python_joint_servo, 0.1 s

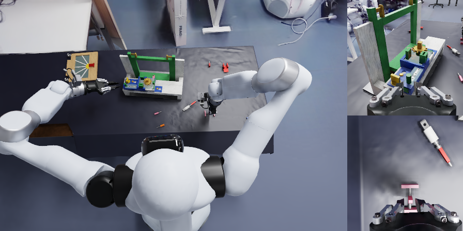R joints 65 61 -137 110 68 -23 -26, 377 -260 29, 0 -2 -100, 100 -5 0, 23. L joints 130 33 -57 -74 -86 -24 50, 550 253 143, 29 -81 -51, -94 -33 -1, 21. Camera -28 -21 1167, 34 -2 -94, -9 -100 -1
right.servo_j([1.137, 1.068, -2.387, 1.927, 1.186, -0.399, -0.446])
right.gripper.move(0.023)
left.servo_j([2.268, 0.579, -0.994, -1.299, -1.499, -0.415, 0.872])
left.gripper.move(0.021)

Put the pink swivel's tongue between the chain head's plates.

right.servo_j([1.117, 1.070, -2.385, 1.918, 1.185, -0.397, -0.434])
left.gripper.move(0.022)
